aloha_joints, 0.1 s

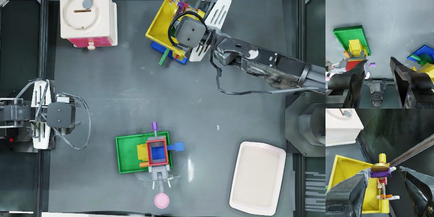R joints -24 -2 23 -75 21 47, 271 -27 256, 64 64 -42, 74 -38 55, 44. L joints 4 -43 44 -1 61 4, 19 235 222, 1 -49 -87, 100 1 1, 36. Camera 6 -4 876, 5 3 -100, 1 -100 -3
[0.078, -0.756, 0.762, -0.010, 1.056, 0.061, 0.62, -0.410, -0.038, 0.394, -1.310, 0.362, 0.821, 0.74]

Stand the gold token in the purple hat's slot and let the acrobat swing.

[0.078, -0.756, 0.762, -0.010, 1.056, 0.061, 0.63, -0.391, -0.067, 0.403, -1.273, 0.386, 0.787, 0.74]
